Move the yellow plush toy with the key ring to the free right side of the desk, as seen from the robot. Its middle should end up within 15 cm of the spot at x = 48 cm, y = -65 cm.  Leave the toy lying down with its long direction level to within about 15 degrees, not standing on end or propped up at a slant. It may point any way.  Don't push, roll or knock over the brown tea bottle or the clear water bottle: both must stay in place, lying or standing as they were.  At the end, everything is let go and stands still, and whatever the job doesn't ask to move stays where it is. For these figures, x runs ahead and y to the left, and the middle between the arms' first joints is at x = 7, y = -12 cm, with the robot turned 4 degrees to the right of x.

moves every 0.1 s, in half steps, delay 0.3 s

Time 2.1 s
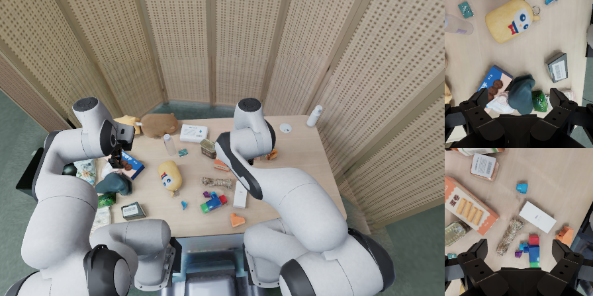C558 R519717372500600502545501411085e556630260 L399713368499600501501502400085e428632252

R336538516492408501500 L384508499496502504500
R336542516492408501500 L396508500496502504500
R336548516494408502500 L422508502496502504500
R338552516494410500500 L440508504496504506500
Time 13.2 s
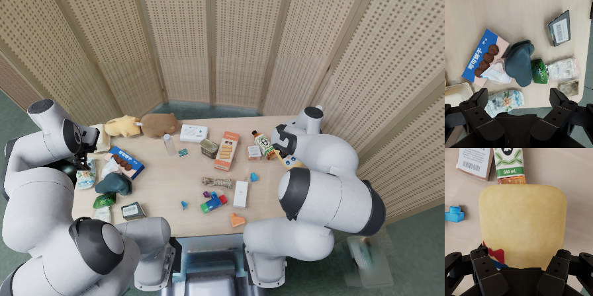C558 R588750392500600501592499540065e560624297 L368714366497600501500501400085e425628261

R576614532
R540598527
R516578525
R500550524504498506490
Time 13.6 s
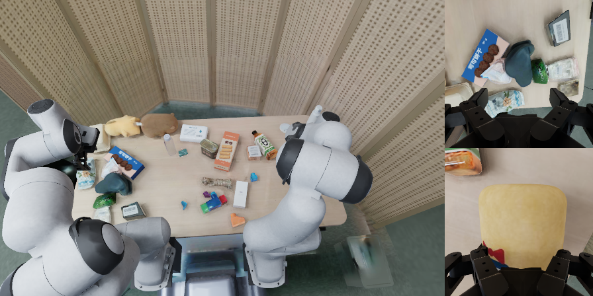C558 R609764396501600500592499540065e561628317 L368714366497600501500501400085e425628261

R496528524506498506490
R497506520506498506490
R495496516505498508490
R495496514505498508490
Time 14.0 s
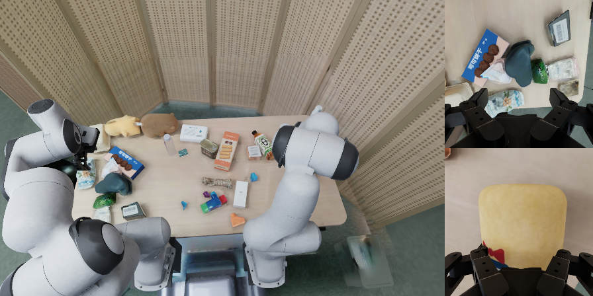C558 R613779396503600497591498541065e562635332 L368714366497600501500501400085e425628261

R493496514504498506490
R493496514504500506490
R493496514504500506490
R493496512504500506490
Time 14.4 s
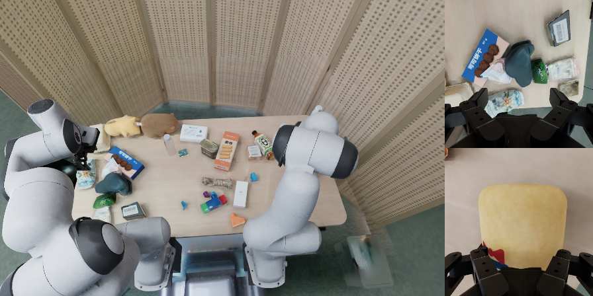C558 R613779397503600498591498541065e562635333 L368714366497600501500501400085e425628261

R495496508
R498498504
hold
hold
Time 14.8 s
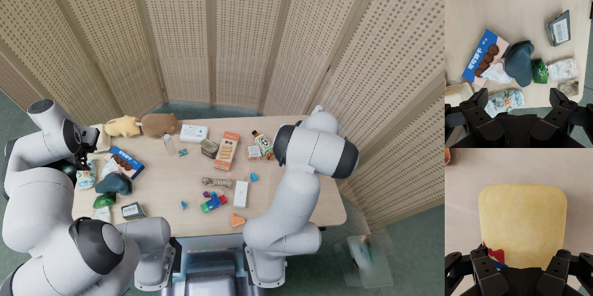C558 R613779398501600500591499541065e562635333 L368714366497600501500501400085e425628261

hold
hold
hold
hold
